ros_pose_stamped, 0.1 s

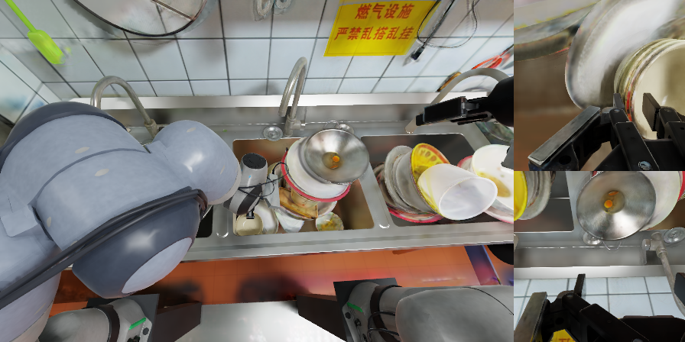R 353 -404 634, 51 2 -86, -1 100 1, 88. L 354 -13 107, -10 4 -99, -99 3 10, 26. Camera 74 -3 937, 50 -6 -87, -6 -100 3
right_pose: {position: {x: 0.3529, y: -0.4041, z: 0.6337}, orientation: {x: -0.003, y: 0.964, z: 0.008, w: 0.267}}
right_gripper: {position: 0.0880}
left_pose: {position: {x: 0.3541, y: -0.0134, z: 0.1074}, orientation: {x: 0.693, y: -0.719, z: -0.050, w: 0.021}}
left_gripper: {position: 0.0263}

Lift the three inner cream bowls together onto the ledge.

left_pose: {position: {x: 0.3547, y: -0.0133, z: 0.1054}, orientation: {x: 0.693, y: -0.719, z: -0.049, w: 0.021}}
